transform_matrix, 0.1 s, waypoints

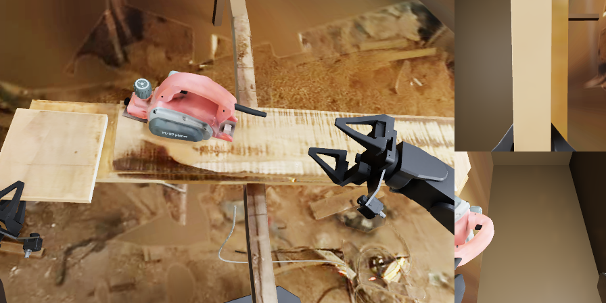R 367 -142 253, 58 81 5, -4 -4 100, 99. L 506 419 10, 81 -58 0, 0 0 -100, 18. Camera 170 155 694, 42 -24 -87, -28 -95 13
right matrix: -0.816 -0.035 0.577 0.367 0.578 -0.042 0.815 -0.142 -0.004 0.998 0.055 0.253; gripper: 0.099
left matrix: -0.580 -0.005 0.814 0.506 -0.814 0.002 -0.580 0.419 0.001 -1.000 -0.005 0.010; gripper: 0.018

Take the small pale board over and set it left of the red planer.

right matrix: -0.812 -0.022 0.583 0.367 0.583 -0.037 0.811 -0.142 0.004 0.999 0.042 0.253
left matrix: -0.562 -0.013 0.827 0.511 -0.827 0.000 -0.562 0.424 0.007 -1.000 -0.011 0.010; gripper: 0.000
